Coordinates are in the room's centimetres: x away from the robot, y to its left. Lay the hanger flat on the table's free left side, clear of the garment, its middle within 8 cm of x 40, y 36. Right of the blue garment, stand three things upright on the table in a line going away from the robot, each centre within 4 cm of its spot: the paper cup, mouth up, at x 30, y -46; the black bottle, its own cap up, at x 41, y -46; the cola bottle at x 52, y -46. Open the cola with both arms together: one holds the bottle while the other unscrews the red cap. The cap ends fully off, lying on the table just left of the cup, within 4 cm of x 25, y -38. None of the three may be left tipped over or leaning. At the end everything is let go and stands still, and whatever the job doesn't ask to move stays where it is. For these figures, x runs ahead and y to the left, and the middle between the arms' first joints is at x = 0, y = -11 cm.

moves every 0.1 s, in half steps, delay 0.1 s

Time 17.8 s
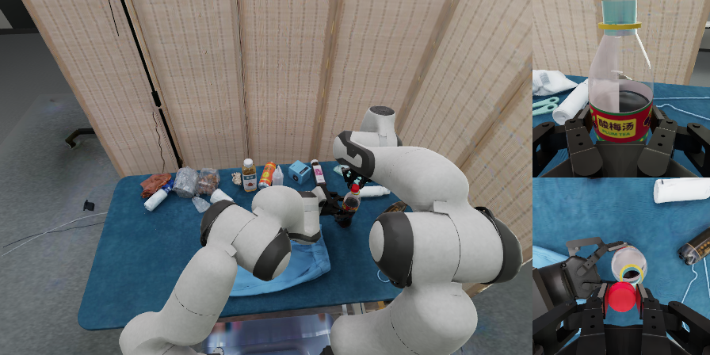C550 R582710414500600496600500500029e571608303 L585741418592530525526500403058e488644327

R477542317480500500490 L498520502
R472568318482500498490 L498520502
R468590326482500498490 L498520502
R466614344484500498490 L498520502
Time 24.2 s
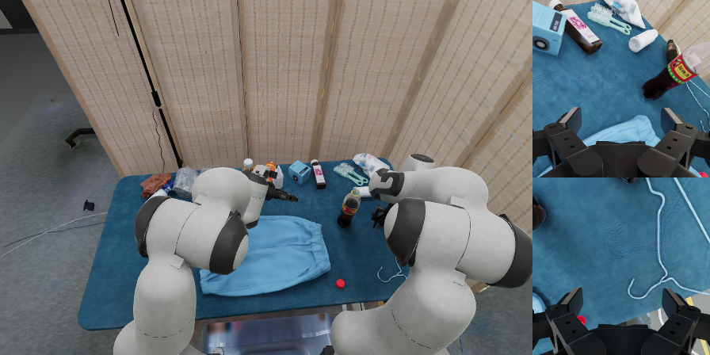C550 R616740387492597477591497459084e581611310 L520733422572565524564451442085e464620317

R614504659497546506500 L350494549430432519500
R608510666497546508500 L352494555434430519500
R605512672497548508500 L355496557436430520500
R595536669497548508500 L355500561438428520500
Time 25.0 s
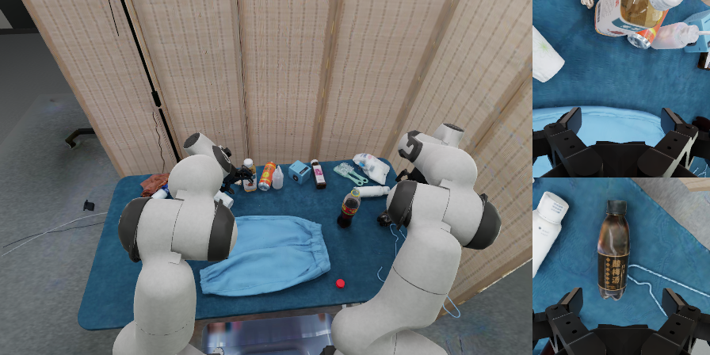C550 R644741425484597484566499425084e596635338 L472731433541591512585458531085e459621320

R503542528499512508500 L355532576450422535500
R500518522501508508500 L374550571454424535500
R500506518501508506500 L391566567458426536500
R499504514501508506500 L432574555468442533500
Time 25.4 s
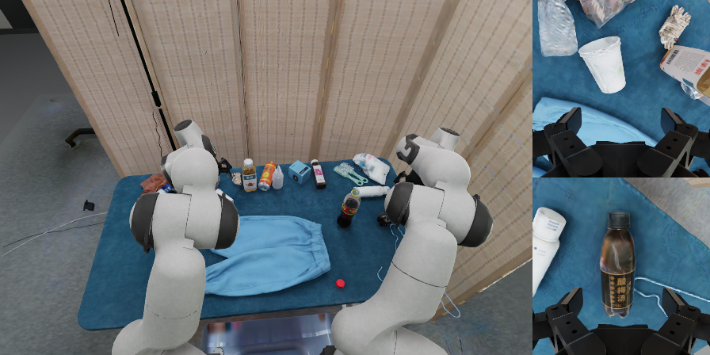C550 R645747428483597483564498423084e599641343 L449735438525597500569482570085e459629329

R499508510499506506500 L465576547477456528500
R499512508499504506500 L490554537486474521500
R501512506 L501528532493486513500
R501510506 L501508528497492510500
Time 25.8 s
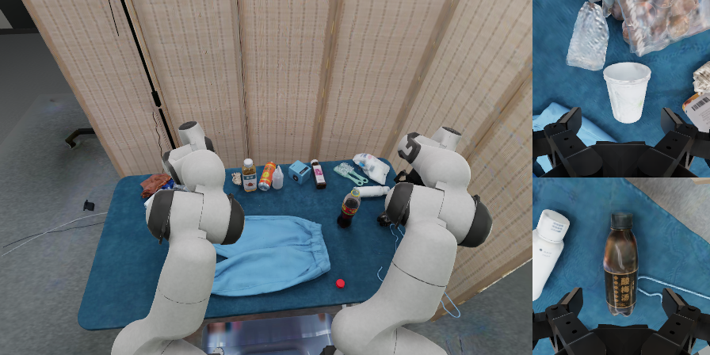C550 R645747429480597484562500421084e599642343 L443745441515599493554498584085e461639337

R500504504 L502496524499496508500
L502492522499498506500
R498496500 L502494520499498506500
R498496500 L502498518
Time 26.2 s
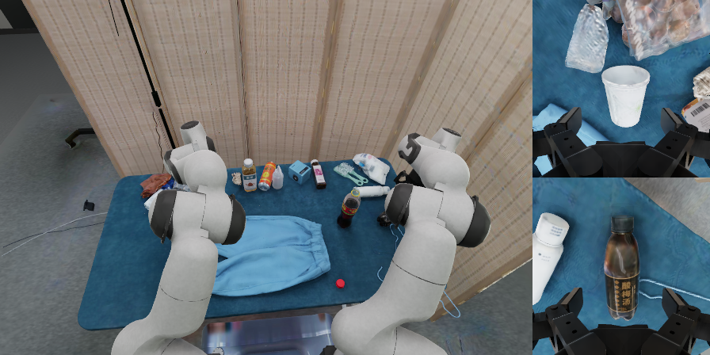C550 R645748430479597484561500421084e600644344 L442745443514599493552499585085e461641338

R498496498 L503502512
R498498498 L503504508
R498498498 L502504502
R498498498
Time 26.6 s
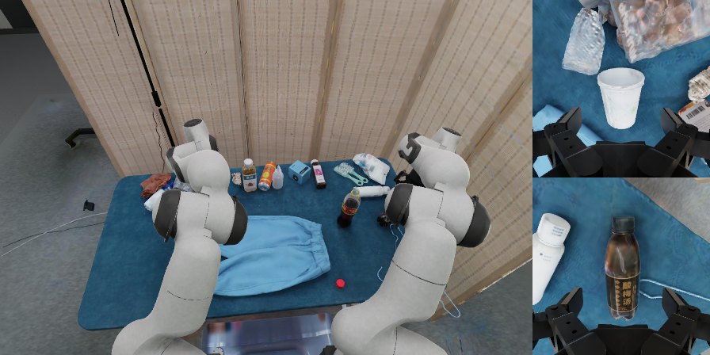C550 R645748430479597484561500421084e600644344 L443745445512599492552500586085e462643339

R498498496
R498498496 L498496498
R498498496 L500496498
R498498496 L502496498
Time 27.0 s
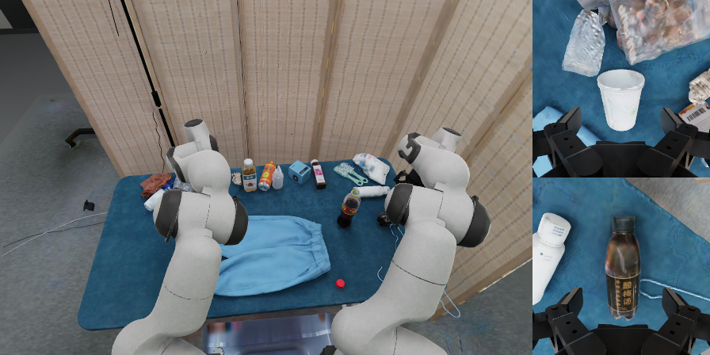C550 R645748430479597484562500421084e600644344 L442745445511599492552501586085e462643340

R498498496 L502498498
R498498496 L502498498
R498498496 L502498498
R498498496 L502498498
R498498496 L502498498
L502498498
L502498498
L502498498
